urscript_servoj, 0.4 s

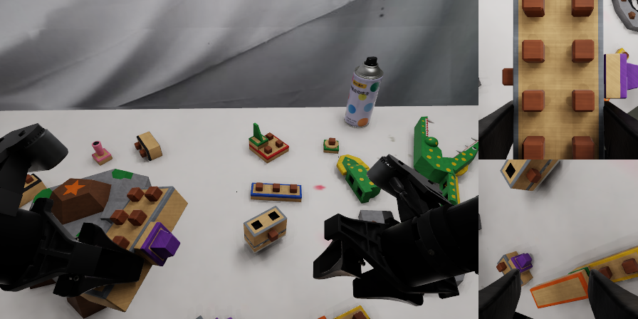R joints 21 73 -33 42 40 1, 206 -118 117, 16 54 -82, -12 -82 -56, 53. L joints -22 62 -39 -33 49 14, 189 131 188, 26 -52 -81, -37 -83 41, 63. Camera 27 -15 471, 73 4 -68, 0 -100 -5
servoj([0.3605, 1.2674, -0.5840, 0.7381, 0.6954, 0.0120]) # right
rq_move(119) # right
servoj([-0.3915, 1.0902, -0.6743, -0.5778, 0.8639, 0.2490]) # left
rq_move(93) # left

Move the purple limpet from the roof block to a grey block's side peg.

servoj([0.3814, 1.3669, -0.7152, 0.9440, 0.8680, -0.0993]) # right
rq_move(118) # right
rq_move(122) # left
